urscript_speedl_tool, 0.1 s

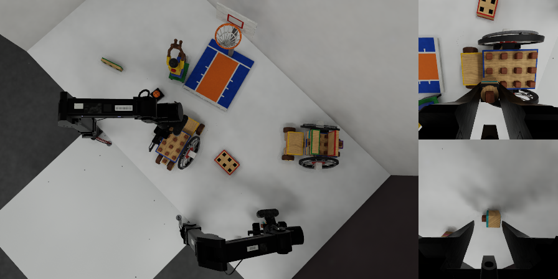R 235 1188 -236, -2 100 0, 100 2 5, 59. L -143 1094 161, 21 97 -15, -50 -3 -86, 31. Camera 1233, 0 99 11, 100 0 0

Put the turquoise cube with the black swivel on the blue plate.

speedl(in_tool([0.004, 0.002, 0.047, -0.03, 0.00, 0.01]), a=5) # right
rq_move(84) # right
speedl(in_tool([-0.001, -0.004, -0.001, 0.00, 0.00, 0.00]), a=5) # left
rq_move(255) # left
